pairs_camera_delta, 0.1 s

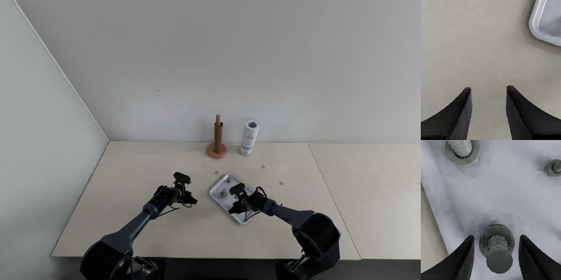R 151 337 901, -14 40 90, 90 -33 29, 41. L -122 267 851, 18 28 94, 92 30 -26, 32. Camera 952, 0 -66 -75

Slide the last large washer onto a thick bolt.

R: position x=+1 y=-6 z=-6 rotation rx=+0.1 ry=-0.1 rz=-0.1 grip=+9 | L: position x=+0 y=+0 z=+0 rotation rx=+0.0 ry=+0.0 rz=+0.0 grip=+1
